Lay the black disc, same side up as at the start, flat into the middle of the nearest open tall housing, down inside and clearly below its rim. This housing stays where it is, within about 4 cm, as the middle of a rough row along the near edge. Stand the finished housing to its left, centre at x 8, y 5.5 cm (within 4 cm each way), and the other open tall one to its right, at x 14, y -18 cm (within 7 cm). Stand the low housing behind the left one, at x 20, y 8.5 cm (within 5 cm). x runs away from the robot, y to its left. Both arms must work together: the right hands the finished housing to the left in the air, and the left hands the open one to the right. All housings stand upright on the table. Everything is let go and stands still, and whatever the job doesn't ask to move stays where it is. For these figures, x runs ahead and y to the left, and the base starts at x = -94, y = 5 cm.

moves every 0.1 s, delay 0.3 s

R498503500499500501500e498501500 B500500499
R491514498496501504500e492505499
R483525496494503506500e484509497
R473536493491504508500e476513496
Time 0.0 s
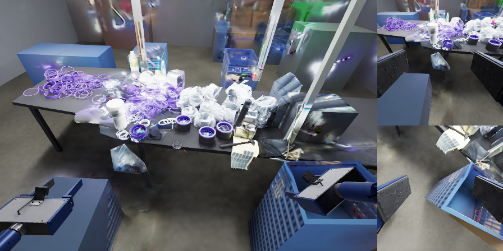C540 R602641341501583555583468546086e632625257 L402638341501536593600500499087e399625198 E500541

R463545490488505509500e470515496
R453552485486504510500e465516495
R443557478485503509500e460515494
R434558472484502507500e456514493
R425555466484499505500e453512495
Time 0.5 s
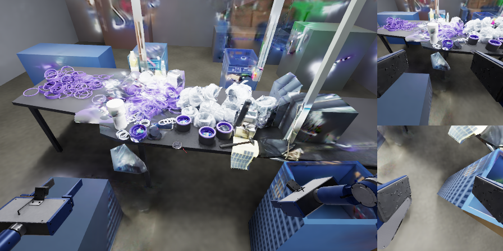C540 R588661337493591541590488543086e621630255 L402638341501536593600500499087e399625198 E500541

R419549460486496503500e452509494
R417541457488494501500e452506493
R418532456491492500500e453503494
R420523457495490499500e455500494
R426514460498489498500e459498495
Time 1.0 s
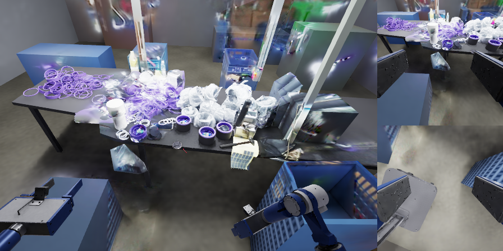C540 R551688319487598515590505544086e599635252 L402638341501536593600500499087e399625198 E500541

R434506465500488498500e462496497
R443501472502489498500e467495497
R454498478504491498500e474495498
R465496484504493499500e481496499
R479496490502496500500e488497499
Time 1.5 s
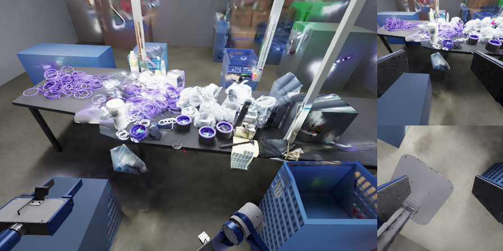C540 R516695301489599510581503559086e580635249 L402638341501536593600500499087e399625198 E500541

R491498495e494499500
R496499498
R497500498
R497500498
R497499498
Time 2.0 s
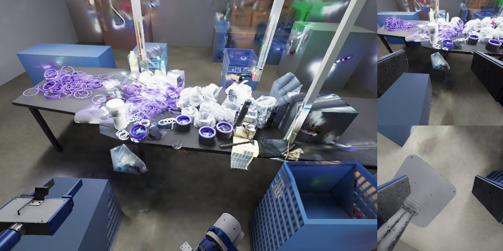C540 R507694297489598513577500563086e574634249 L402638341501536593600500499087e399625198 E500541

R497499498
R498500499
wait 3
B505501499
B510502499
B515502499
B518503499
B519503499
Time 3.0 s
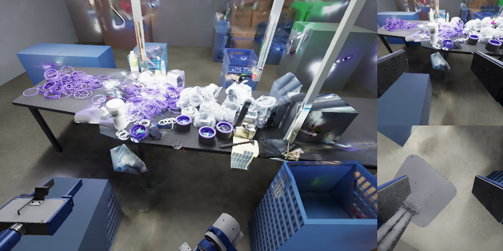C540 R507695297489599513577500564086e574634250 L402638342501536593600500499087e399625199 E500541

B519504499
B519504499
B519504499
B520504499
B520503499
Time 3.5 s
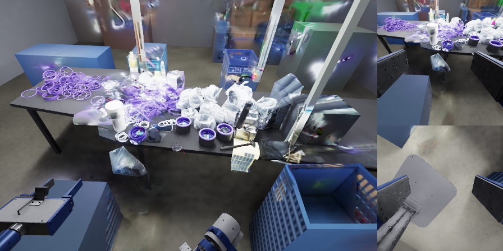C540 R504693292489599513577500564086e571633245 L399637336500536593600500499087e397624193 E500541

B520503499
B519504499
B519504499
B519504499
B519504499
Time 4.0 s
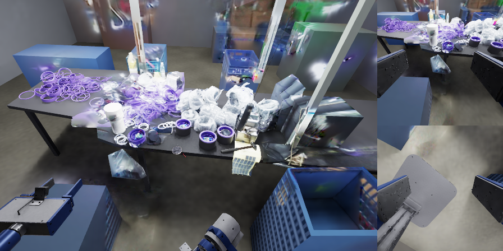C540 R510698293489599513577500564086e577638245 L404642337500536593600500500087e402629193 E500541

B519504499
B520504499
B520504499
B520504499
B519503499
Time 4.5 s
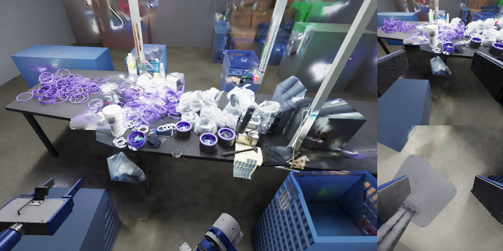C540 R504694294489599513578500563086e571634246 L399638339502536593600500498087e395625196 E500541

B519503499
B519503499
B519504499
B520504499
B520504499
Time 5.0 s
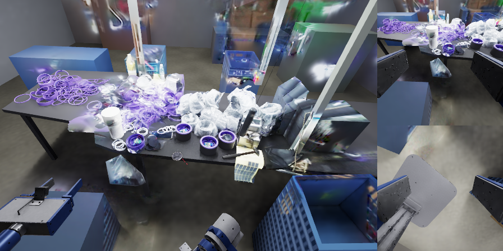C540 R509689291489599513577500563086e576629244 L404633337502536593600500498087e400620194 E500541

B520504499
B519504499
B519504499
B519504499
B519504499
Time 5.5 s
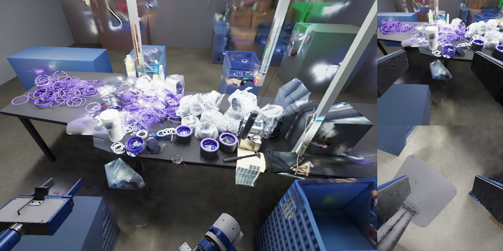C539 R504692299489599513577500564086e571631252 L399635344500536593600500500087e397622200 E500541

B519504499
B519504499
B519504499
B520504499
B520503499
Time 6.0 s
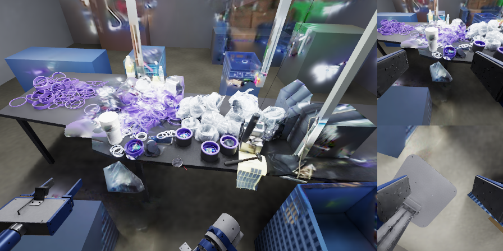C540 R505698290489599513577500563086e572637242 L401642336502536593600500498087e397629192 E500541

B520503499
B519503499
B519504499
B519504499
B519504499
